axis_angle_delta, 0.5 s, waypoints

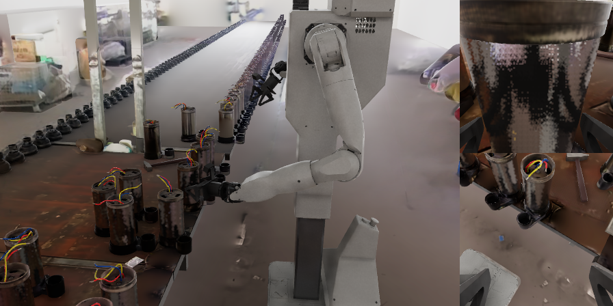R 278 -318 347, 60 36 -72, 52 -86 1, 88. L 508 205 106, 89 -45 -10, -45 -89 1, 88. Base. Camera 183 1898 879, 10 -93 -34, -99 -10 0

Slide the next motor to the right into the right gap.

right position: 0.0 0.0 0.0; gripper: 9.0
left position: 0.0 0.1 0.1; rotation: 0.90 -0.41 -0.16 1.4; gripper: 9.0
base: 0.0 0.0 0.0
